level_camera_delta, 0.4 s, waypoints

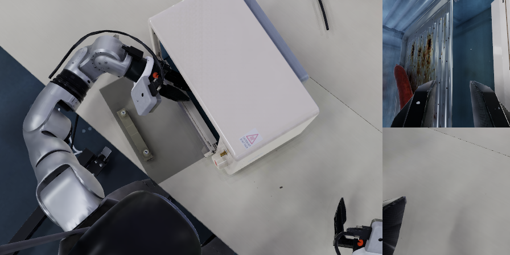R 324 842 75, 14 36 92, 99 -3 -14, 82. L -5 826 292, 86 44 -27, -51 79 -33, 25. Camera 919, 0 97 26, 100 0 0

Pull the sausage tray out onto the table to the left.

R500500500 L513509502498501504501
